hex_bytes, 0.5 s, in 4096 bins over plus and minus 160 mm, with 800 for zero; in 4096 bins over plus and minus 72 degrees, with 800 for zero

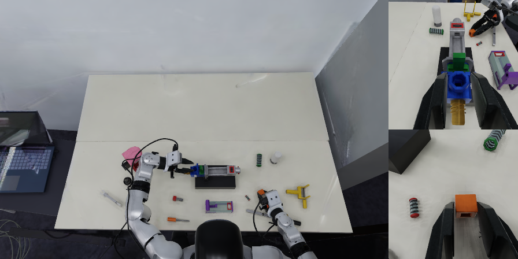R 269 1121 267, -32 51 80, 93 0 37, 22. L -25 990 340, 92 38 -1, 0 -2 -100, 23. Camera 1138, -1 89 45, 100 1 0

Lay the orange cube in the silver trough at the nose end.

8EC7E175E7FE7FF802FFF800800800800800800B90
